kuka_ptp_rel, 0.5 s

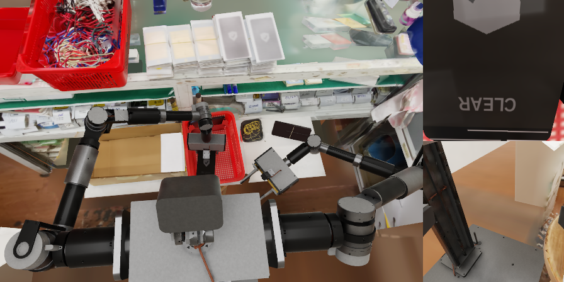R joints -52 30 16 -115 134 62 -95, 171 -182 173, -50 82 -27, 86 50 -9, 81. L joints 2 102 25 -70 83 -66 -75, 385 -33 15, 0 0 -100, 11 99 0, 82. Camera -33 -34 1250, 36 -2 -93, -7 -100 -1

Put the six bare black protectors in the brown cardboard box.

R: GRIP(82.0)
L: GRIP(30.3)
